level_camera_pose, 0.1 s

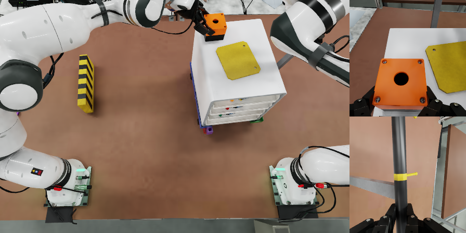R 484 584 501, 63 77 8, 77 -63 10, 21. L 133 623 610, 70 71 8, 12 0 -99, 74. Camera 1039, 0 93 36, 100 1 0
R621646375563577508577437510021 L533656403570571508512500401074

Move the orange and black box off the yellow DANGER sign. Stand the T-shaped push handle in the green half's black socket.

R621649374563577508577437508000 L533656403571570509512500401034
